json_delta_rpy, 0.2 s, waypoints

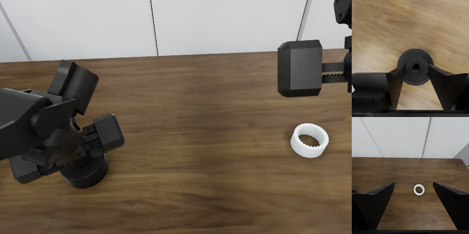R 361 -250 260, 74 -1 -67, 0 -100 0, 86. L 364 177 63, 38 19 -91, 41 -91 -2, 43. Camera 61 -51 534, 63 5 -77, 0 -100 -7

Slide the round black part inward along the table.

{"right": {"position": {"x": 0.0, "y": 0.0, "z": 0.1}}, "left": {"position": {"x": -2.9, "y": -9.2, "z": -0.7}, "rotation": {"roll": 0.0, "pitch": 0.5, "yaw": 1.4}, "grip": 0.45}}
